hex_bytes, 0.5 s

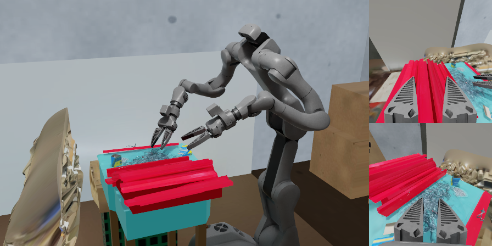R -141 790 1820, -36 62 -70, -89 0 46, 48. L 10 669 1578, -87 46 -19, -21 1 98, 99. Camera 865, 0 34 94, 100 0 0

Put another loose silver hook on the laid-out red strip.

75B7F8A637FF7FA80FBC98008008008008008002AD
